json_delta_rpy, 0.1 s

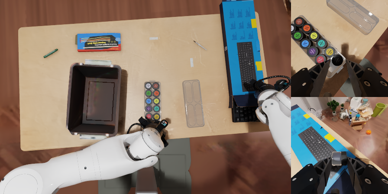R 560 -497 75, 44 -35 -82, -66 -75 -3, 34. L 389 -41 58, 22 -22 -95, -71 -71 0, 39. Camera 444 18 875, 9 -1 -100, 0 -100 1

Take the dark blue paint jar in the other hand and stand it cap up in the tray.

{"right": {"position": {"x": -4.5, "y": 5.0, "z": 4.0}, "rotation": {"roll": -1.8, "pitch": -3.4, "yaw": 4.5}, "grip": 0.00}, "left": {"position": {"x": -0.5, "y": 1.2, "z": 6.6}}}
